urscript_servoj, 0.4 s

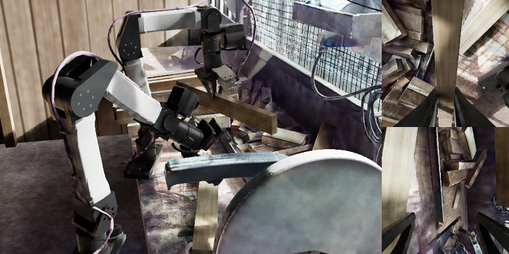R joints 60 84 43 3 14 -63, 240 95 152, 60 53 -59, 61 17 78, 82. L joints 23 78 81 -88 0 69, 209 320 239, 8 4 -100, -71 -70 -8, 20. Camera 337 -938 665, -15 91 -39, 99 16 0
servoj([1.0396, 1.4605, 0.7420, 0.0611, 0.2515, -1.1028]) # right
rq_move(22) # right
servoj([0.4052, 1.3606, 1.4059, -1.5291, -0.0021, 1.2048]) # left
rq_move(197) # left

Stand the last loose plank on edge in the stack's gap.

servoj([0.9113, 1.6209, 1.1451, -0.8297, 0.0381, -0.8791]) # right
rq_move(21) # right
servoj([1.0201, 1.3402, 1.5089, -1.5525, 0.0164, 1.4618]) # left
rq_move(255) # left
